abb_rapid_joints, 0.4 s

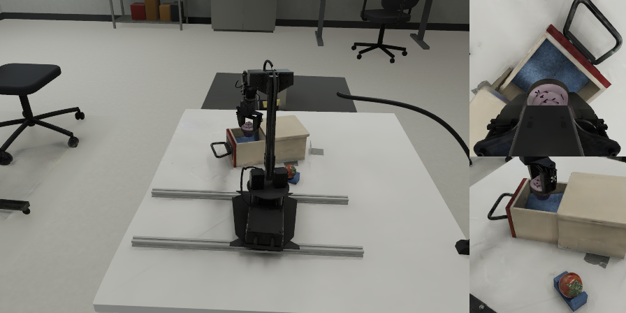R joints 14 8 14 -1 67 -137, 310 75 127, 2 0 -100, 47 88 1, 46. Camera -868 -6 725, 85 9 -52, 11 -99 0
MoveAbsJ [14.5,7.6,14.3,-1.3,66.6,-137.3], vmax, fine, tool0;
g_MoveTo 45.7;

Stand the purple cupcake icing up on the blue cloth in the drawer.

MoveAbsJ [14.3,10.4,16.7,-1.3,62.4,-137.1], vmax, fine, tool0;
g_MoveTo 39.2;
